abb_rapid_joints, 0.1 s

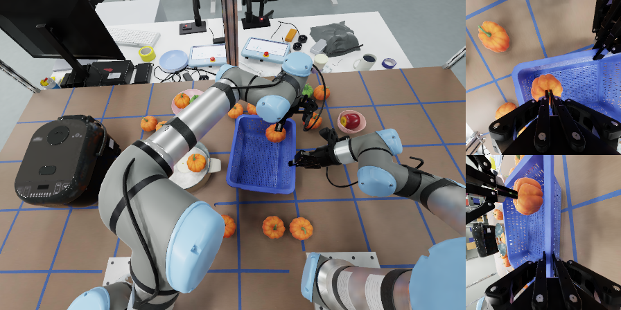R joints 66 -86 134 -125 -49 -19, 441 -229 104, 11 66 -74, -13 -73 -67, 14. L joints -124 -136 -54 -79 90 75, 585 -183 144, 0 0 -100, -94 34 0, 6. Camera 158 -17 806, 43 3 -90, -2 -100 -5
T_ROB_R: MoveAbsJ [66.1,-86.5,134.1,-125.3,-48.7,-19.0], vmax, fine, tool0;
T_ROB_R: g_MoveTo 14.1;
T_ROB_L: MoveAbsJ [-124.4,-136.0,-54.1,-78.9,90.2,74.8], vmax, fine, tool0;
T_ROB_L: g_MoveTo 5.5;

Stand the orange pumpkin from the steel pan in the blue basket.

T_ROB_R: g_MoveTo 0.0;
T_ROB_L: MoveAbsJ [-124.4,-136.7,-55.7,-76.7,90.2,74.8], vmax, fine, tool0;
T_ROB_L: g_MoveTo 0.1;
